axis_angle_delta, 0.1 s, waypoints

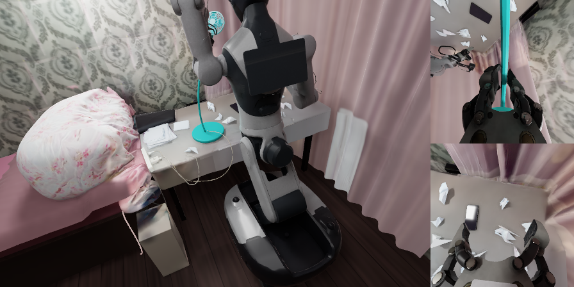R 454 -249 234, 80 10 -59, 14 -99 2, 121. L 380 113 528, 49 -26 -83, 70 69 19, 13. Camera -968 505 915, 76 -18 -62, -34 -93 -14

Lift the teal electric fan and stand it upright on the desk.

left position: 0.1 -0.2 -0.6; rotation: 0.65 0.75 -0.06 1.0; gripper: 4.1
